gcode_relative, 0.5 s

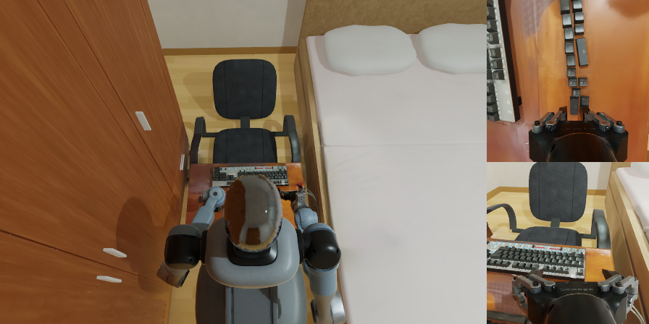R 410 -205 140, 79 13 -60, 15 -99 -2, 104. L 338 180 29, 18 9 -98, -98 4 -18, 23. Camera -166 15 1526, 46 1 -89, -1 -100 -1

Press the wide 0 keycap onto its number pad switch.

T2 G91 G1 X0.9 Y0.5 Z-9.0 A0.0 B0.4 C-0.5 S23.8
